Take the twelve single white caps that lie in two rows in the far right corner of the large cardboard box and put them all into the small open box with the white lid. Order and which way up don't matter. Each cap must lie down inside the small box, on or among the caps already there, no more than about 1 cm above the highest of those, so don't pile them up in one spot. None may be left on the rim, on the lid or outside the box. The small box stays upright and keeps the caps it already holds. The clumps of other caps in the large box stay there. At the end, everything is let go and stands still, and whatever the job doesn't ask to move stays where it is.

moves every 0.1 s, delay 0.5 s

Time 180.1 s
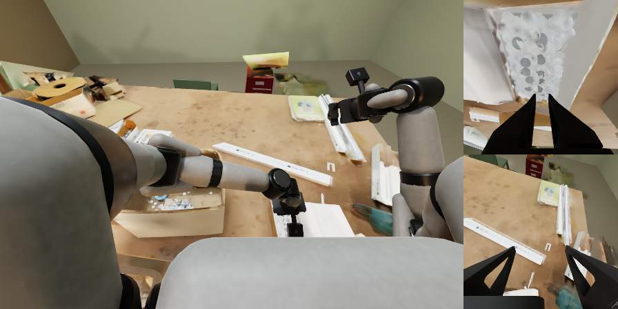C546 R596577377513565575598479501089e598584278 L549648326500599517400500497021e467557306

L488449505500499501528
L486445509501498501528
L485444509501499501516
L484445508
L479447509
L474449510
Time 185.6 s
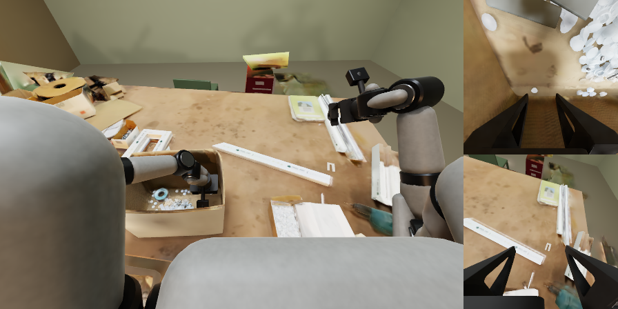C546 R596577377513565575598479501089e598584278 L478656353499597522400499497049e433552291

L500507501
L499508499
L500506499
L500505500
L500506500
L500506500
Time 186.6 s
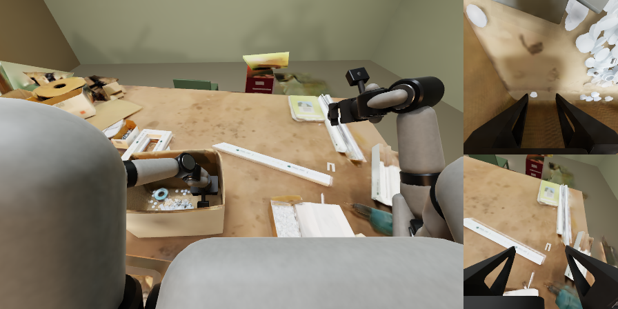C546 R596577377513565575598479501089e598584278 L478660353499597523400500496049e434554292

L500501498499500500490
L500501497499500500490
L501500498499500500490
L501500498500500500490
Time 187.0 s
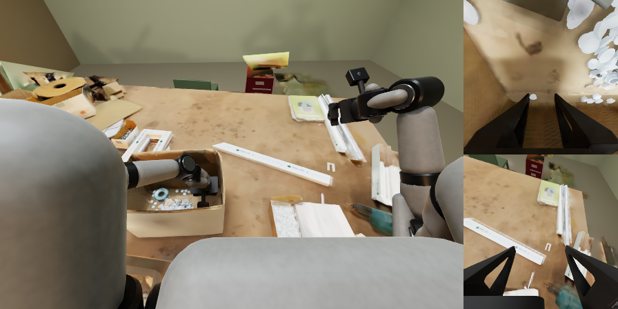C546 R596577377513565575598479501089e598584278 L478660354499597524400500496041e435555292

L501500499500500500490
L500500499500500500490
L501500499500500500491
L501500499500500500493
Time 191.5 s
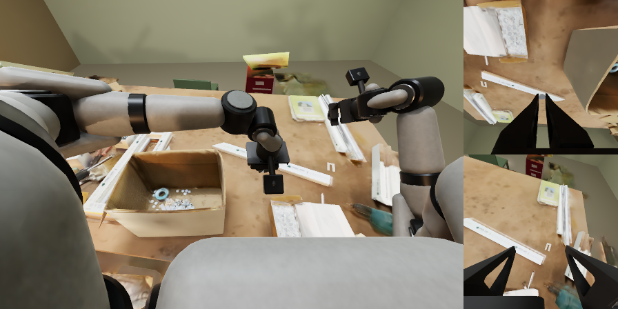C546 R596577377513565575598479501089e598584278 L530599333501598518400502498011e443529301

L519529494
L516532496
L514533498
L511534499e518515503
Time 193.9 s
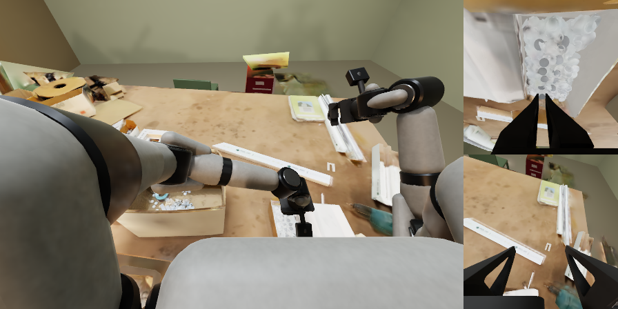C546 R596577377513565575598479501089e598584278 L555647326500599516400501497011e473558307

L496500503
L496501502
L498500502
L499499501
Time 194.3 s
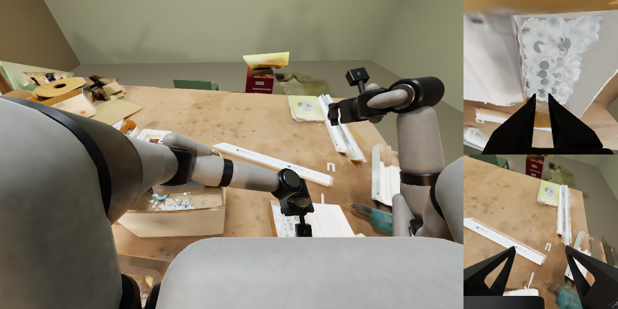C546 R596577377513565575598479501089e598584278 L555648326500599516400500497021e473558307

L499499501
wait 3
L499486500
L499473500
L500464500
L501461501
L500458500500498500517
L500455498499499500517
L500455498499499500519
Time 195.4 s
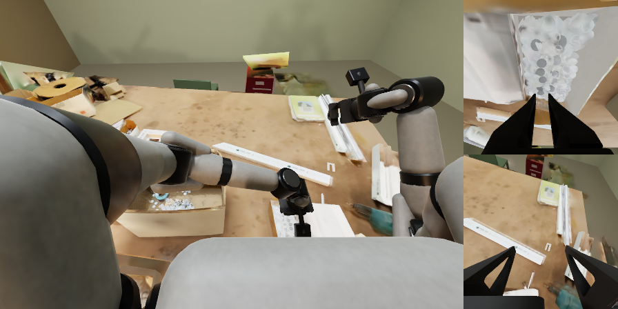C546 R596577377513565575598479501089e598584278 L554644325500599517400500499021e472556307

L500457498500499500511
L499467497500499501511
L499475499500499501507
L499487500e500486501
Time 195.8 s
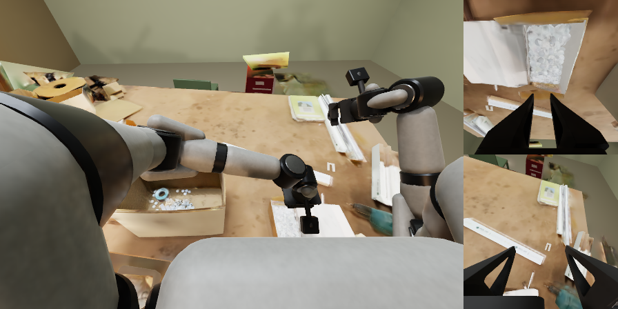C546 R596577377513565575598479501089e598584278 L555628324500599516400500499037e469548309

L500494500e501490501
L501497500
L501500497
L501500497
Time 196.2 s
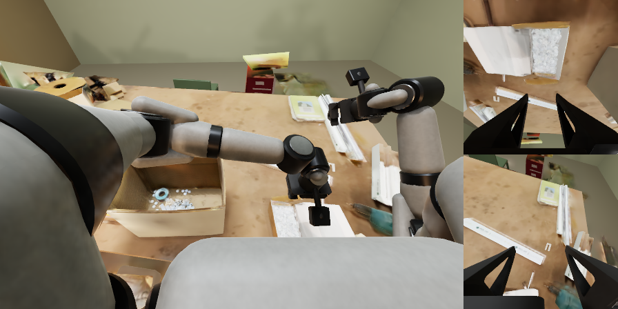C546 R596577377513565575598479501089e598584278 L555615323500599517400500498052e466542310

hold
hold
hold
hold
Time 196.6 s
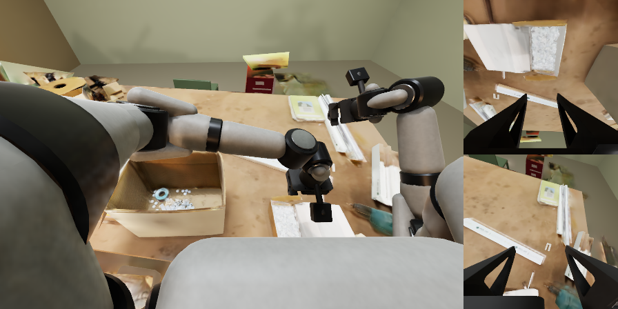C546 R596577377513565575598479501089e598584278 L554613324499598517400499497053e466539310

hold
hold
hold
hold
hold
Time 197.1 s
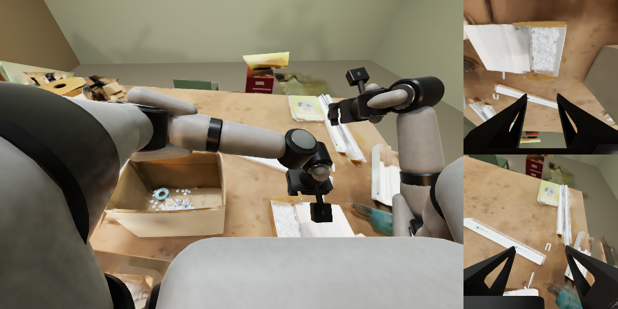C546 R596577377513565575598479501089e598584278 L554613324499599517400499497053e466539310

hold
hold
hold
hold
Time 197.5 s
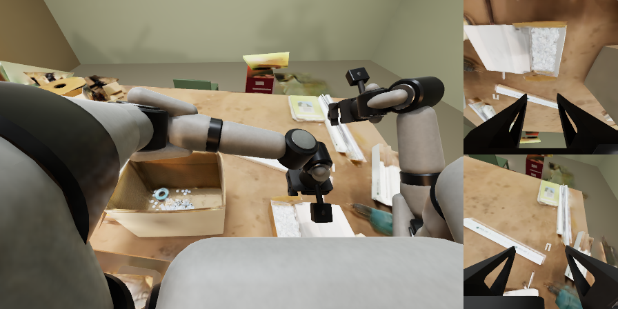C546 R596577377513565575598479501089e598584278 L554613324499599517400499497053e466539310

done
